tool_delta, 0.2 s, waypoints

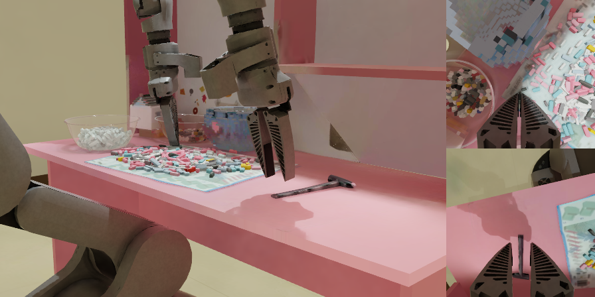R 93 211 909, 23 97 2, -51 10 85, 44. L -123 235 1349, 12 99 3, -14 4 -99, 4. Camera 258, 0 19 98, 100 0 0

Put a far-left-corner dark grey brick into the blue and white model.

R500500500500500500501 L501500492500500500496
